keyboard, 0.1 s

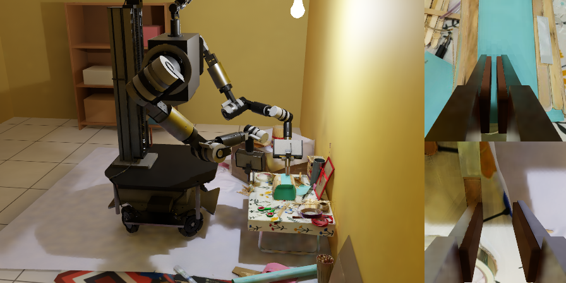R 202 900 1896, 9 98 19, -90 0 43, 20. L 363 811 1781, -7 77 -64, -100 0 10, 3. Base. Camera 914, 0 34 94, 100 0 0

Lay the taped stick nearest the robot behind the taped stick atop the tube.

R> d2 f2 w7 L> x1
